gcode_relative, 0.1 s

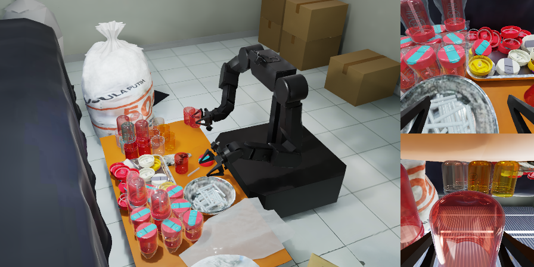R 301 -292 87, 100 1 -3, -1 100 -1, 69. L 440 235 161, 92 1 -39, 0 -100 -2, 99. Camera 920 1478 1268, -28 -77 -56, -94 35 0

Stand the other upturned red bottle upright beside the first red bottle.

T1 G91 G1 X0.6 Y-0.5 Z-2.2 A0.2 B0.0 C0.1 S58.3
T2 G91 G1 X0.0 Y0.0 Z0.0 A0.0 B0.0 C0.0 S99.1
